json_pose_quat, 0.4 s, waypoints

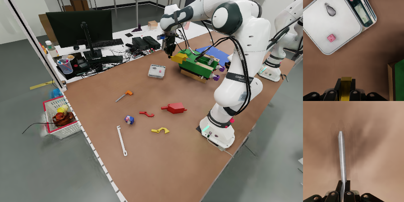R 251 -210 30, 11 -28 -95, 91 42 -2, 7. L 588 354 205, -15 -8 -99, 8 -99 6, 16. Camera -50 1170 752, 47 -48 -74, -66 -75 7
{"right": {"position": [0.251, -0.210, 0.030], "rotation": [0.121, 0.532, 0.833, -0.091], "gripper": 0.007}, "left": {"position": [0.588, 0.354, 0.205], "rotation": [0.035, 0.996, 0.038, -0.075], "gripper": 0.016}}

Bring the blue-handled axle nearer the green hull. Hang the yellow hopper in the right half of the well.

{"right": {"position": [0.257, -0.208, 0.017], "rotation": [0.133, 0.517, 0.841, -0.086], "gripper": 0.000}, "left": {"position": [0.548, 0.310, 0.238], "rotation": [0.031, 0.991, 0.099, -0.089], "gripper": 0.000}}
